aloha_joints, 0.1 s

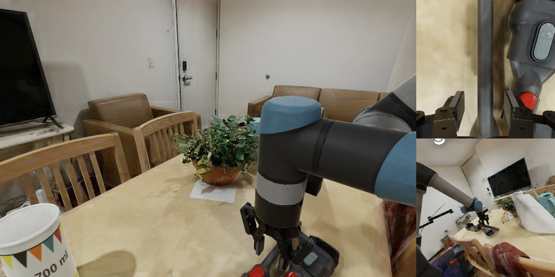R joints -168 -59 113 -144 -94 92, 514 229 58, 1 -7 -100, -98 -18 0, 39. Camera 361 500 411, 74 -56 -37, -60 -80 0
[-2.931, -1.027, 1.970, -2.515, -1.645, 1.601, 0.46]

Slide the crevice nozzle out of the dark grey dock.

[-2.926, -0.999, 1.972, -2.541, -1.656, 1.605, 0.45]
